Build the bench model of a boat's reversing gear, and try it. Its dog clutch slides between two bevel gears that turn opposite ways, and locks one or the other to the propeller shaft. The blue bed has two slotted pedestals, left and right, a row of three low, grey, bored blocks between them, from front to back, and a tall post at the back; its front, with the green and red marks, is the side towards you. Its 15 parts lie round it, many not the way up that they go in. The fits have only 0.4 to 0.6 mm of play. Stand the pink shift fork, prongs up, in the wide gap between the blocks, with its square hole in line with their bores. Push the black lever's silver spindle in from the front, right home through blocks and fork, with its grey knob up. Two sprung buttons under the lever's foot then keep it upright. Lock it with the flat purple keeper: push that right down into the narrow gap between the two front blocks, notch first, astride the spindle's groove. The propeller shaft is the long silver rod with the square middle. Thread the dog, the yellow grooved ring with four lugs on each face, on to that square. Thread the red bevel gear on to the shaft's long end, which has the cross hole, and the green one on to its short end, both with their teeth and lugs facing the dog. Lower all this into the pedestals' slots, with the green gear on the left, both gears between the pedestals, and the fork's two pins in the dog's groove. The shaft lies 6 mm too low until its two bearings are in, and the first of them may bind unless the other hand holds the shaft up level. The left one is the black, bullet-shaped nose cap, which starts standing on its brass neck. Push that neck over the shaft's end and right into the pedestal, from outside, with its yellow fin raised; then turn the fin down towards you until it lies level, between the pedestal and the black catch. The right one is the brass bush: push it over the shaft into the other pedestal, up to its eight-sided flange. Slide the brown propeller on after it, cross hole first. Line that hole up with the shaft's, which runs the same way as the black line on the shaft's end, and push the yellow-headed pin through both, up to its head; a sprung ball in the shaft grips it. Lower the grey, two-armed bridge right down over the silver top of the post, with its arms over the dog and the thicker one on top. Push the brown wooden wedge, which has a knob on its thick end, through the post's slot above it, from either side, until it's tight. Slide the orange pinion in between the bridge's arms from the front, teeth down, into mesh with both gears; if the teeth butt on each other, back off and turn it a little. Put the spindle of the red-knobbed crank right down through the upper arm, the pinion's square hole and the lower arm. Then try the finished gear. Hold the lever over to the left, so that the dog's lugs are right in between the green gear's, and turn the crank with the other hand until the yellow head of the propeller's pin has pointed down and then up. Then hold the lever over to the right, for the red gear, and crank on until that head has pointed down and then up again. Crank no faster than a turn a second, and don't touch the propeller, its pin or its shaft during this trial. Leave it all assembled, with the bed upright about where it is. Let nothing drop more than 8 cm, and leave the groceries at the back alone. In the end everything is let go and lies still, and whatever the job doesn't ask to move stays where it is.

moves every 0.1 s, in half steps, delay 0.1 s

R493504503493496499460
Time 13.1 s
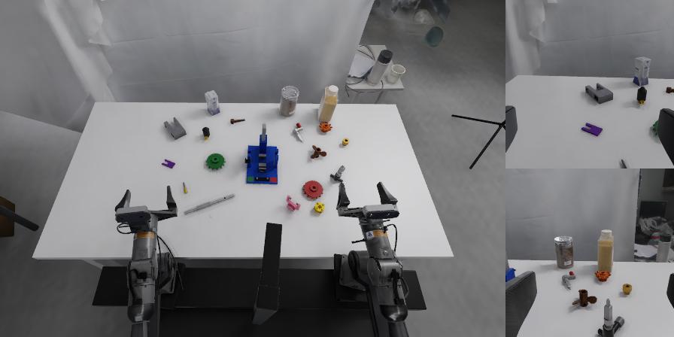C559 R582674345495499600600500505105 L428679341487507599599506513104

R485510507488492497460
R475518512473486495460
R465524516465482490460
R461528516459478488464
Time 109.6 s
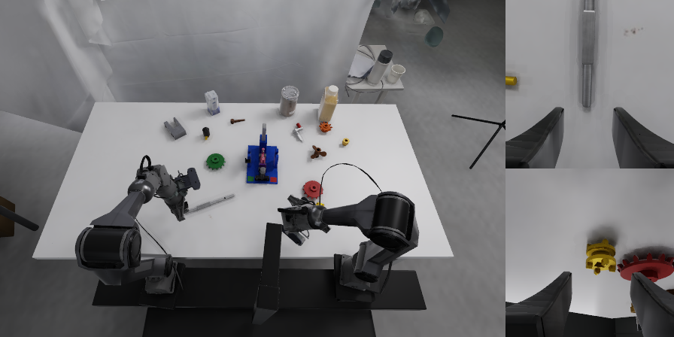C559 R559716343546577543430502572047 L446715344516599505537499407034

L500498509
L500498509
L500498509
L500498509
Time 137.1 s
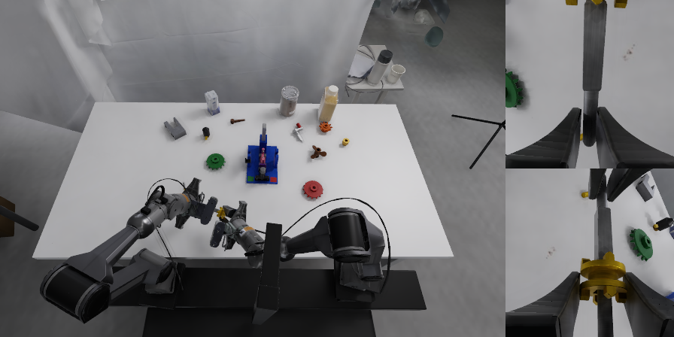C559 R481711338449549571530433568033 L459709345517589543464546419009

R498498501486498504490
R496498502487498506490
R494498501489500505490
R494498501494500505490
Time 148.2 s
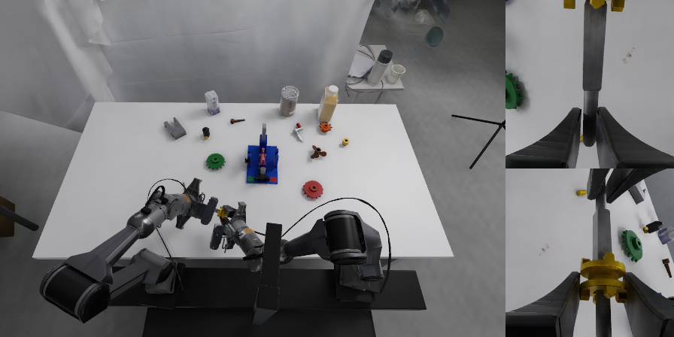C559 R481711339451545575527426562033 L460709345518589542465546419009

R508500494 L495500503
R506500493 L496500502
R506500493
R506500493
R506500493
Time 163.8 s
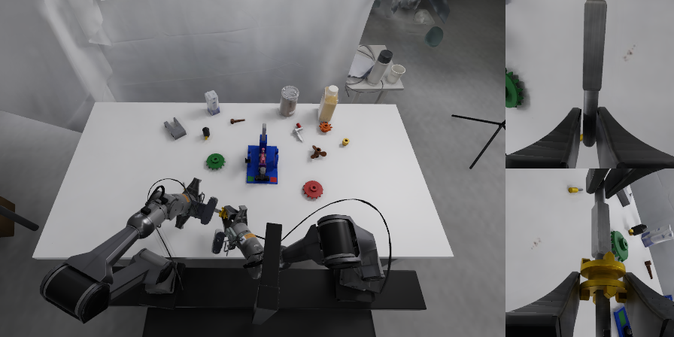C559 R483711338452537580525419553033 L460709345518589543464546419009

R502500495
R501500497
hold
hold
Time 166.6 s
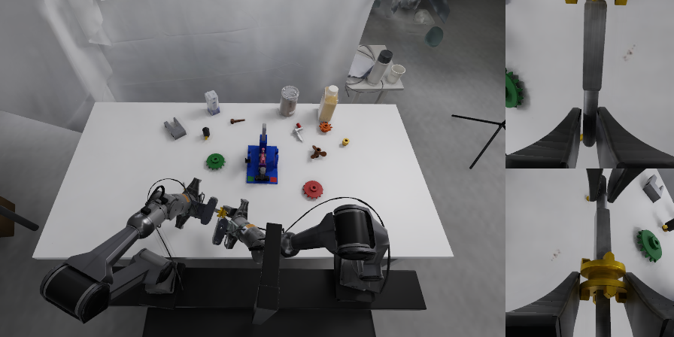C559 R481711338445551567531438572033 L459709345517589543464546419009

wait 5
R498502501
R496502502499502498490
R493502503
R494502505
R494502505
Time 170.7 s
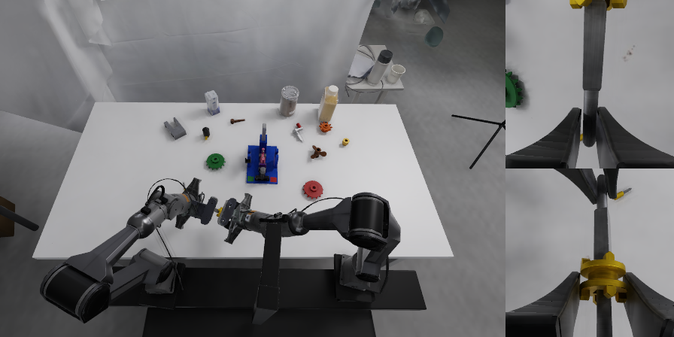C559 R480713337433563539538484591033 L459709345517589543465546419009

R508498494482500508490
R506498495484500508490
R506498495485500507490
R506498495487500506490
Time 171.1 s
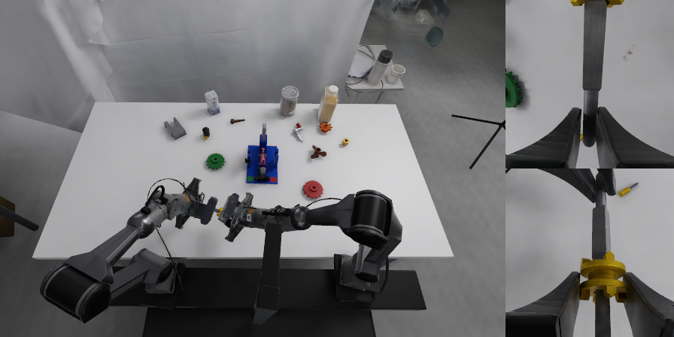C559 R480713336431564533538494592033 L459709345517589543464546419009

R506498495487500506490
R506498495487500506490
R504496494488498508490
R502494495487498510490
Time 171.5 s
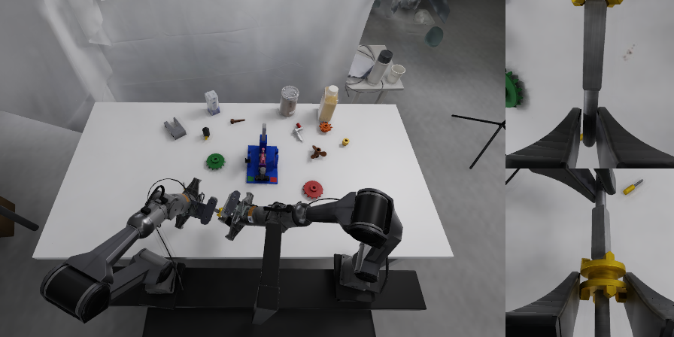C559 R480713336429565528538502592033 L459709345517589543464546419009

R502498495486500509490
R501500493484500509490
R500502491482498508490
R502506490480498509490
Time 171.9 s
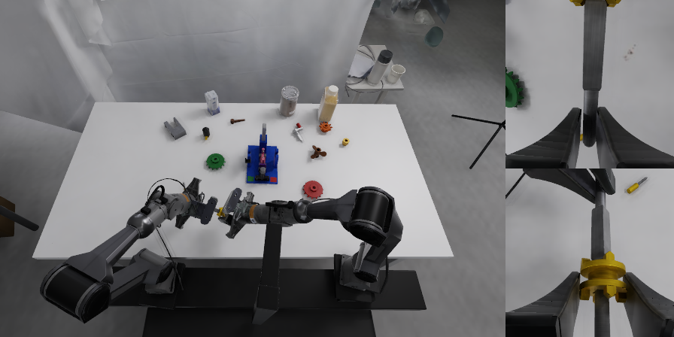C559 R480712336427564524538510592033 L459709345518589543464546419009

R501508488477498508490
R501506488474498510490
R499504489468498512490
R499502489465496516490
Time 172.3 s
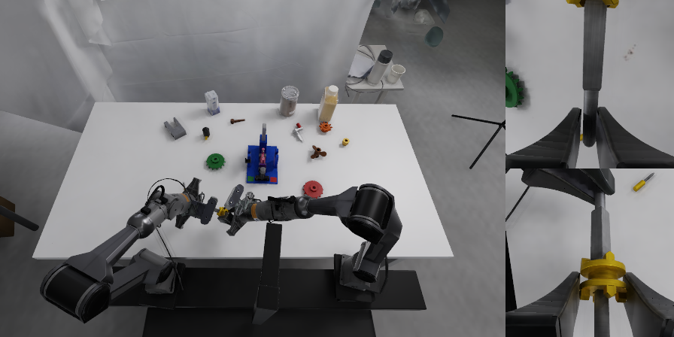C559 R480712336423562515537524590033 L459709345518589543464546419009

R497500488462496518490
R495496489460496518490
R497496488460498518490
R498496490459496517490
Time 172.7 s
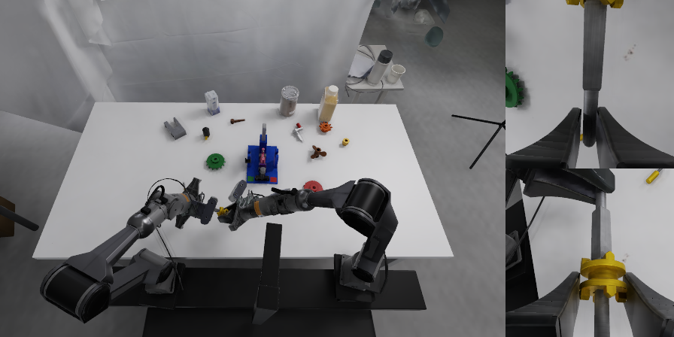C559 R480712335418557504533542584033 L459709345518589543464546419009

R498496490460496518490
R499496489457496517490
R498496490460496518490
R498496490464498517490
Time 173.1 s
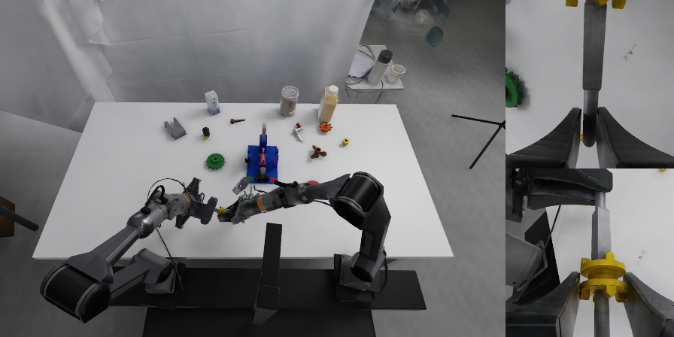C559 R479712334413548490527565571033 L459709345518589543464546419009

R497496493476498511490
R495496494485498507490
R496498495493498503490
R497498495
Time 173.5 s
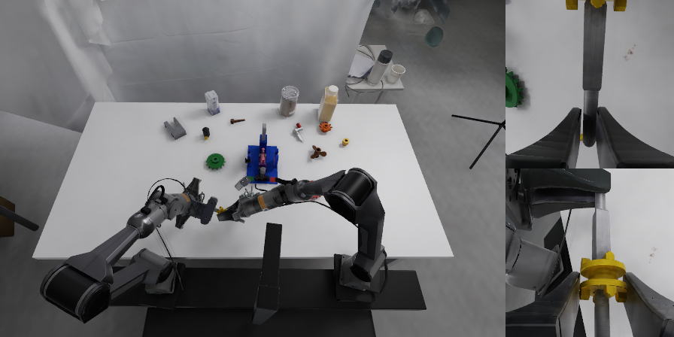C559 R478711334411543485525573564033 L459709345518589543464546419009

R499498494
R501498493
R501498493
R499498494
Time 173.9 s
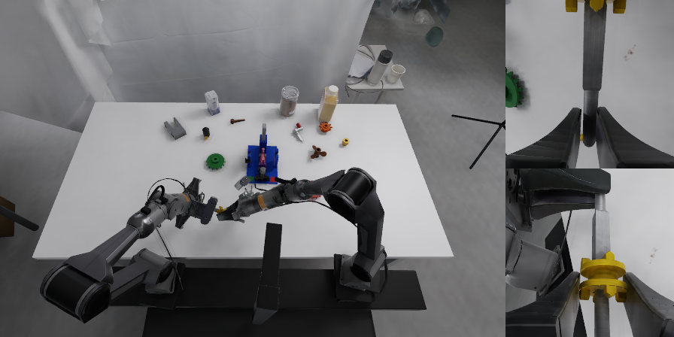C559 R478711334411543485524573564033 L459709345518589543464546419009

R499500494
R500500496
R500500496
hold
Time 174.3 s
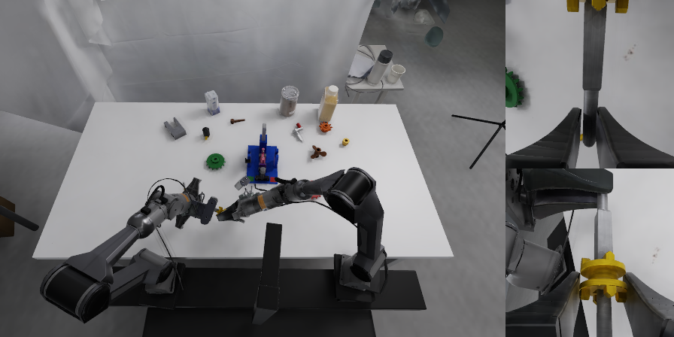C559 R478711334411542484523574563033 L459709345518589543464546419009

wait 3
R500502500501502497509
R498504501
R493504503
R487506501500500496500
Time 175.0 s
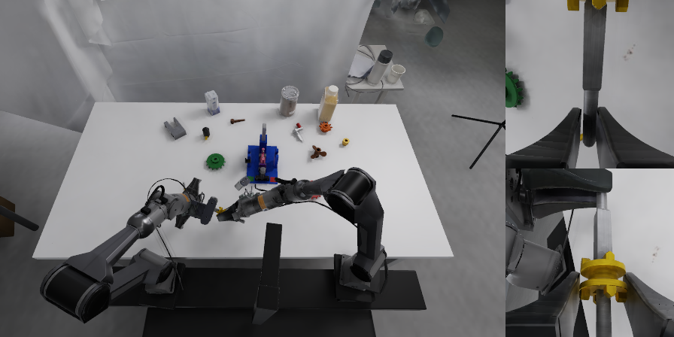C559 R478711334411542484524574563034 L459709345517589543464546419009

R484504503
R481502507
R484502508 L503498501
R480500509 L505496502
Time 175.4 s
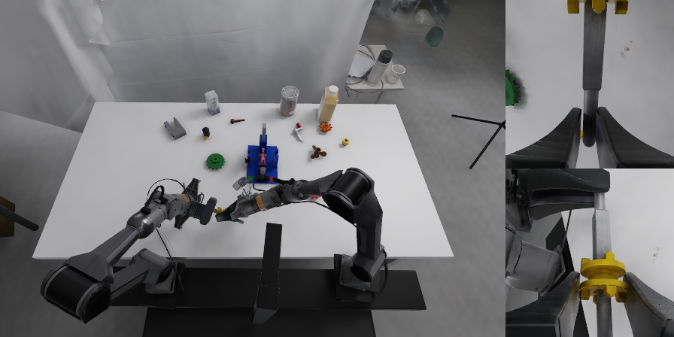C559 R477712333411543484525574562034 L458709345516589542464545419009

R500500500500500500500 L507496501
R500500500 L508496503
L504496505
L502496504
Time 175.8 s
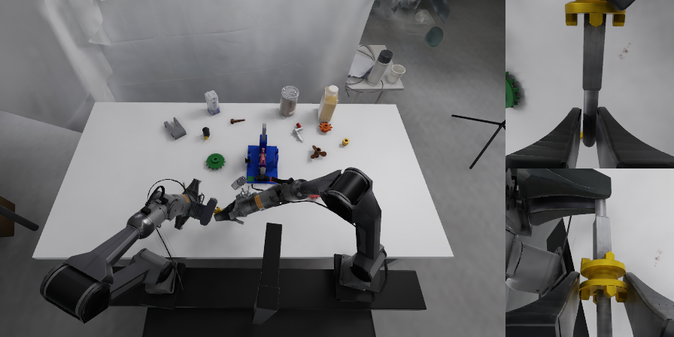C559 R476712334411543484525575562034 L459710345517589542463545419009

L502496504
R499502503 L502496504
R495500504 L502496504
R490500507 L502496504
R485500507 L502496504
R487502506 L502496504
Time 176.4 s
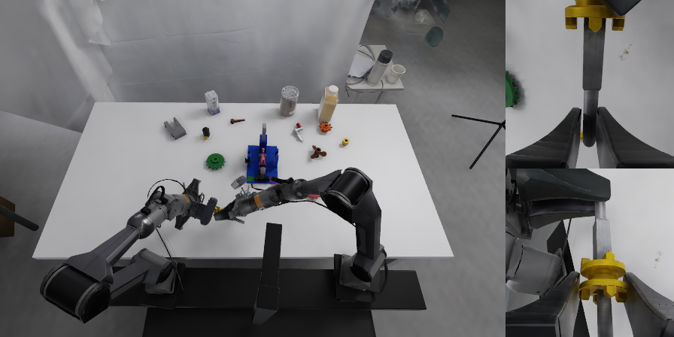C559 R476711334411543484525575561034 L459709345517589542465545418009

R485502505
R483504506
R483504506
R479502507
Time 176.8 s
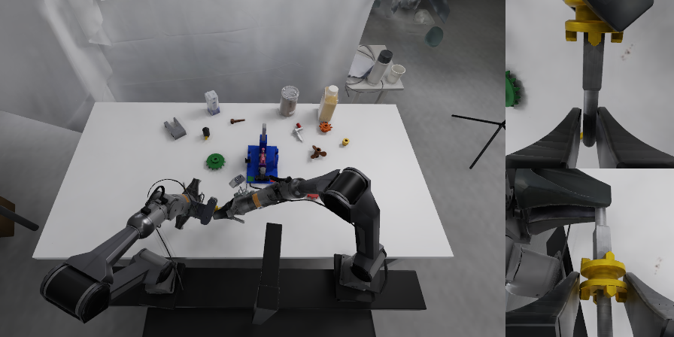C559 R474711335411543484525575562034 L459709345517589542465546418009

R477502508
R479502507
R481502507
R481502507
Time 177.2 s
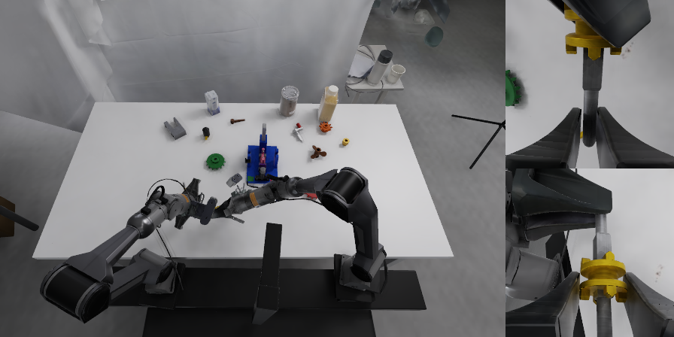C559 R472711336411543483524574562034 L459709345517589543464546418009

R485500505
R488496503
R492498502
R492498502
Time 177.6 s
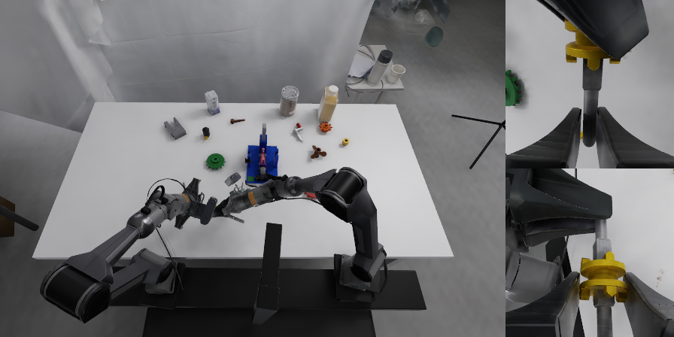C559 R471711337411543483525574562034 L459709345517589543464546419009

R492498502
R492498502
R492498502
R492498502
R492498502
R494498501
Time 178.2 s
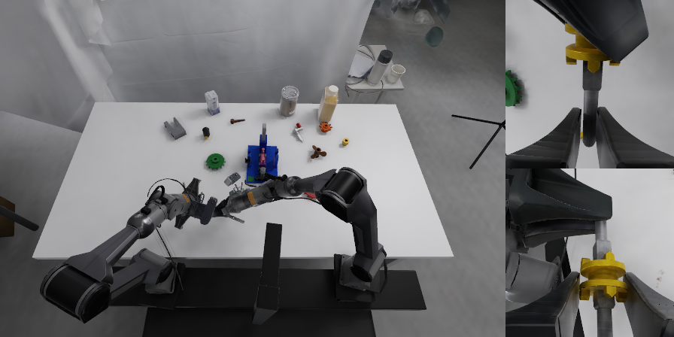C559 R471711337412544484525574562034 L459709345517589543464546419009

hold
L496502500
R501502497 L494502501
R501502497 L494502501
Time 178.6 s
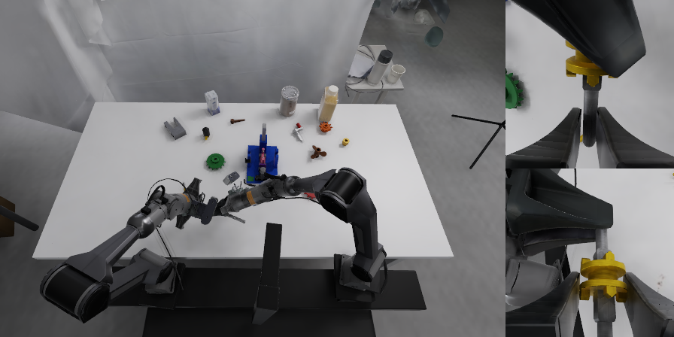C559 R470711337411544484526574562034 L460709345518589543464546419009

R501502497 L494502501
R501502497 L496502500
L496502500
L496502500
L497502499
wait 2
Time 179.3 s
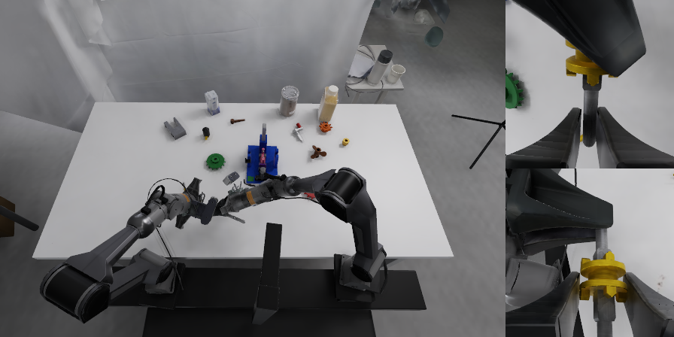C559 R470711337411544484525574562034 L460709345518589543464546419009

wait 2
R509496500501500502500
R514490502
R511494504
R504498505
R503498505
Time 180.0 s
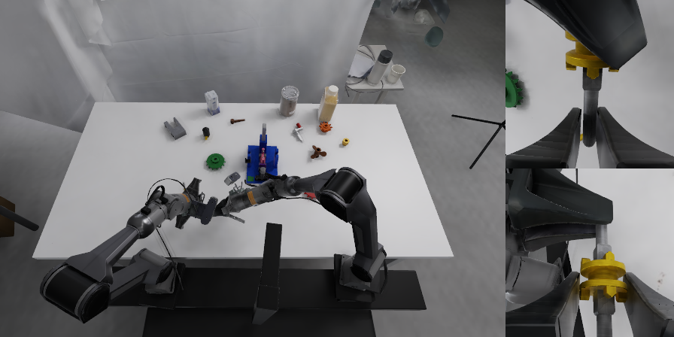C559 R471711337411543483524575562034 L460709345517589543465546419009

R503498505
R503498505
R503498505
R503498505
R503498505
R502498504
hold
R501498502501502497514
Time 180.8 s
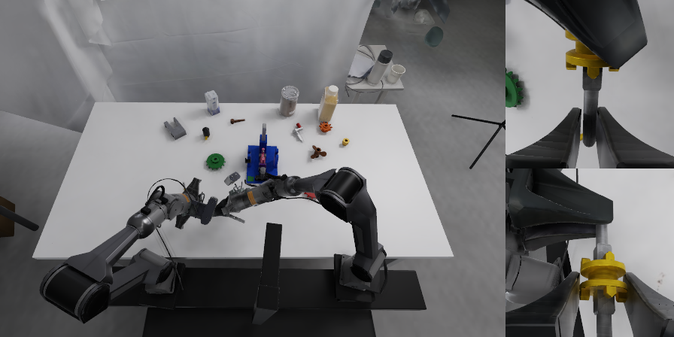C559 R471711337411543483524574562034 L459709345517589543465546419009

R501498502501502497508
hold
R502496504 L498502496
L498502496
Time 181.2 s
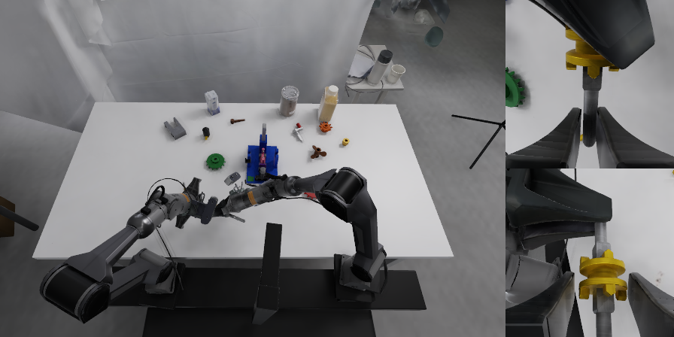C559 R471711337411543484525574562042 L460709345518588543465547419009

L498502496
L499502498
R512494501499500503500
R525486502
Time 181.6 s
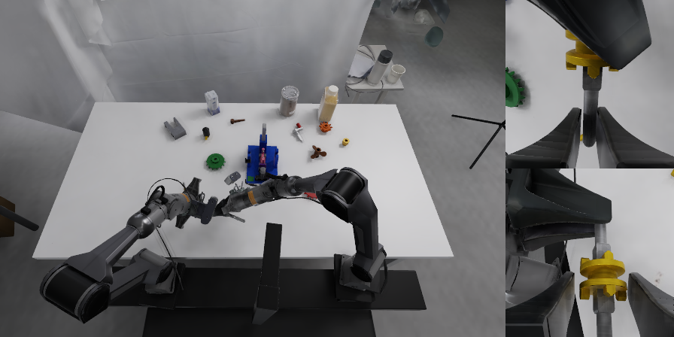C559 R471711337412544484526574562042 L460709345518588543465547419009

R542476505
R552468511503498503500
R543474526518500501500
R530482537530504499500
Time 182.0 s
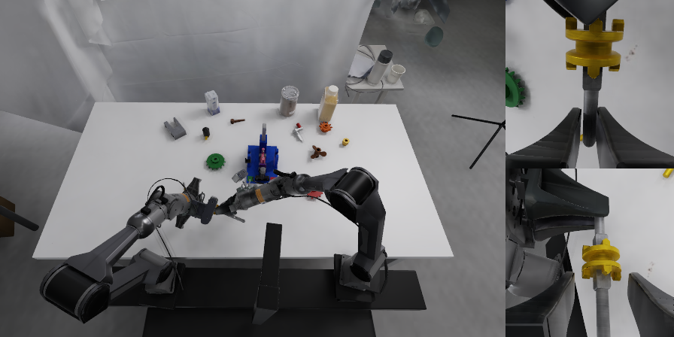C559 R478707339411544485526573563042 L460709345518588543465547419009

R518488540540504497500
R512494541546502494500
R511494543548502493500
R511494543547502492500
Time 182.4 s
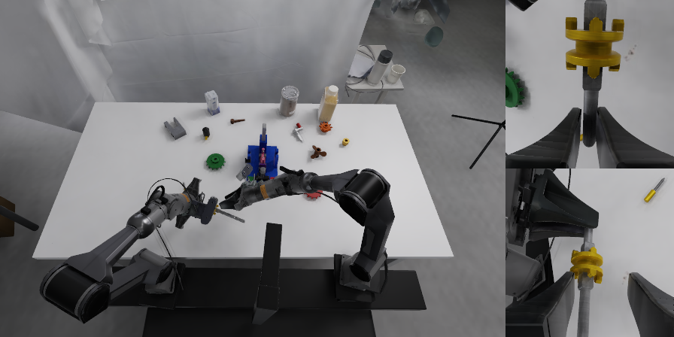C559 R481705345413549497527554580042 L460709345517589543465546419009

R514492544546504490500
R516492545548504489500
R521494545546504485500
R523496545545502484500
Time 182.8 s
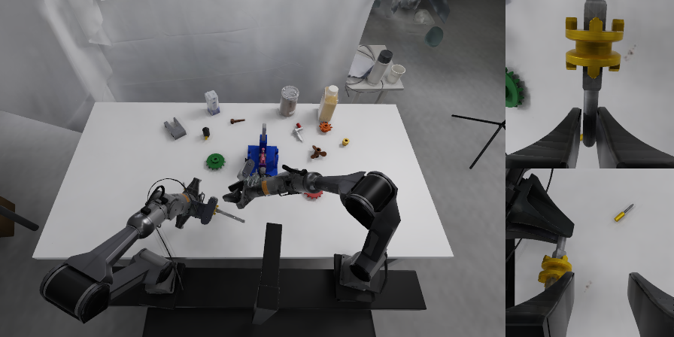C559 R484705352415552510531532590042 L460709345517589543465546419009

R525498544544502482500
R528498542544502480500
R531500543543500478500
R533500542540500477500
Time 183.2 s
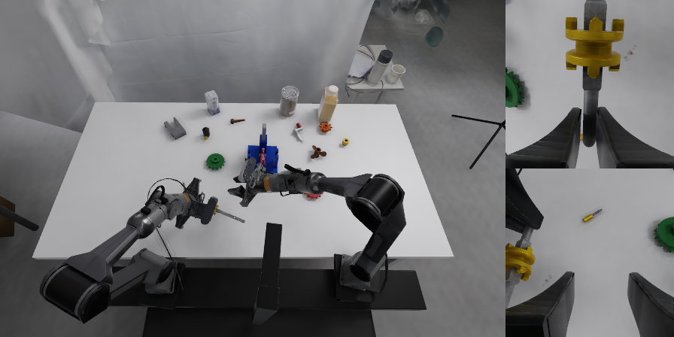C559 R488704359421557524533505594042 L460709345517589543465546419009

R535502539538500473500
R539502537538500472500
R543504535536500468500
R545506535533498467500
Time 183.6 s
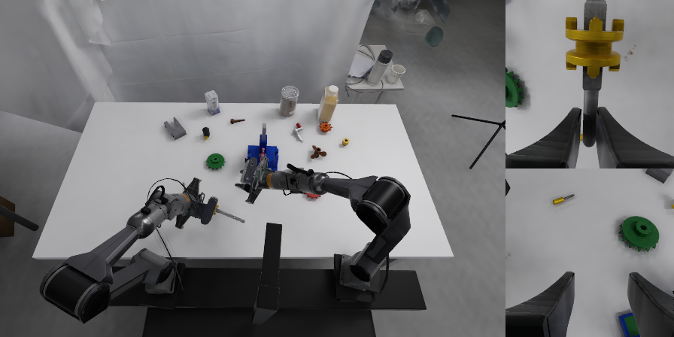C559 R495704366431562538529475592042 L460709345517589543465546419009

R546508532532498465500
R548508528532496463500
R551510525528494461500
R553512524525496460500
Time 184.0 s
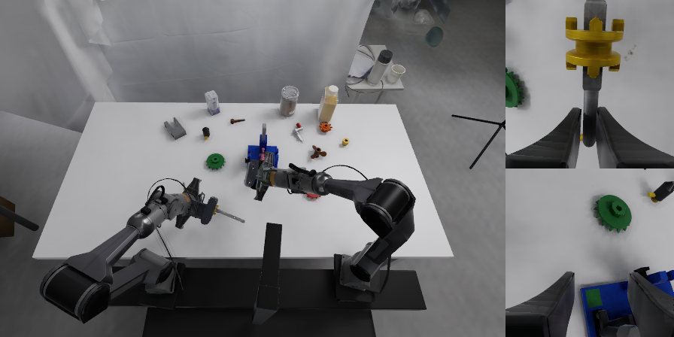C559 R502705371442566547521456587042 L460709345517589543465546419009

R554512521523494459500
R555512519522492457500
R557512513518490454500
R560514510514492454500
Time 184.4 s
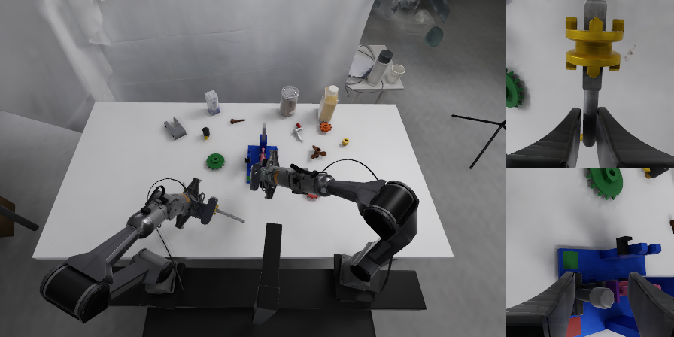C559 R512706375458572556503440580042 L460709345517589543465546419009

R560516505512492455500
R560514505510492456500
R560514501506490455500
R563514498505488454500
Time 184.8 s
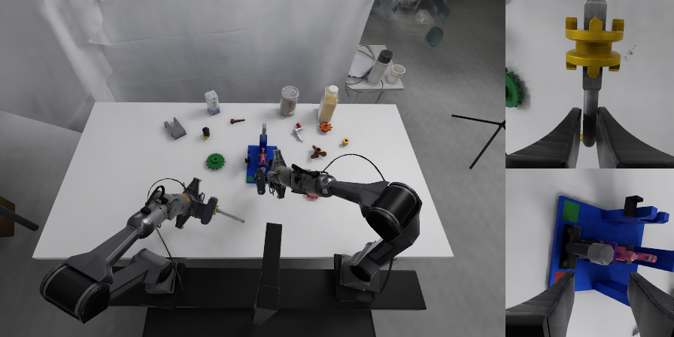C559 R522708376474577559483436575042 L460709345517589543465546419009

R563514493501488453500
R562514491499488454500
R562514487496486453500
R563514484494486454500
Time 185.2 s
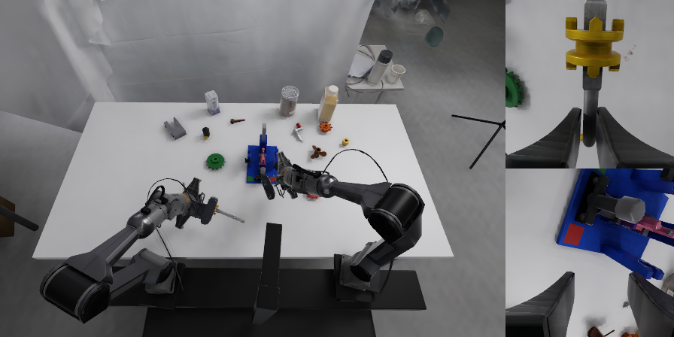C559 R532710375490581558460443572042 L460709345517589543465546419009

R561512480491486456500
R562512478488486455500
R561512474486484456500
R560510472484484457500
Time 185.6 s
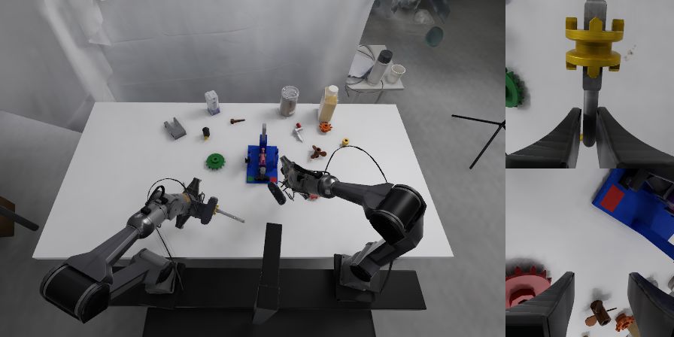C559 R542711372505584554442459570042 L460709345517589543465546419009

R558508469483484457500
R556508468480484461500
R541506474485490472500
R534504478485490478500
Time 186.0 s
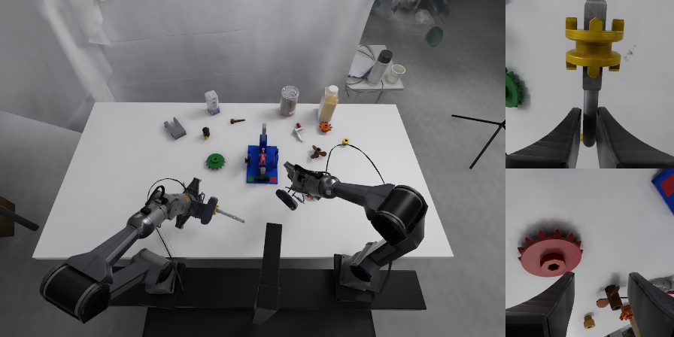C559 R550711369518586548429477567042 L460709345517589543465546419009

R530504479486492480500
R528504480487492482500
R525504482488494484500
R521504484490496487500
